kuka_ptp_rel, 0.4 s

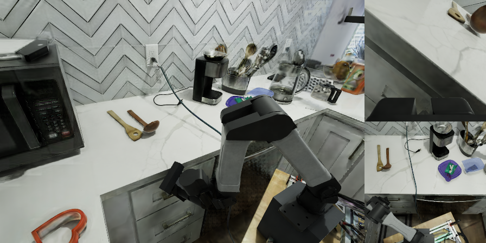R joints 58 137 43 64 39 -11, 314 287 -93, 89 24 -39, 41 -78 47, 0. Camera -73 503 474, 72 -44 -53, -49 -87 5

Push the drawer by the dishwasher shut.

PTP_REL {A1 5.98, A2 -10.82, A3 -8.01, A4 -8.45, A5 5.09, A6 4.29}
GRIP(26.5)
